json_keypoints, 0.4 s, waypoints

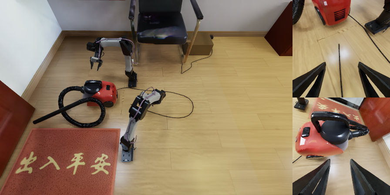R 306 -272 256, 25 76 -60, 95 -7 30, 46. L -114 -17 107, 68 -35 -65, -46 -89 0, 74. Camera -146 661 1146, 0 -57 -82, -100 0 0
{"right": {"points": [275.8, -363.2, 327.9, 274.6, -269.7, 245.8, 337.1, -274.4, 265.8]}, "left": {"points": [-195.0, 24.7, 184.6, -135.4, -59.0, 106.8, -92.4, 24.6, 106.7]}}

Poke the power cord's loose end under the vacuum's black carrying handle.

{"right": {"points": [274.0, -359.5, 331.8, 268.7, -262.2, 254.6, 331.1, -265.6, 273.7]}, "left": {"points": [-219.3, 38.0, 166.3, -155.3, -49.4, 96.6, -110.3, 32.6, 97.9]}}
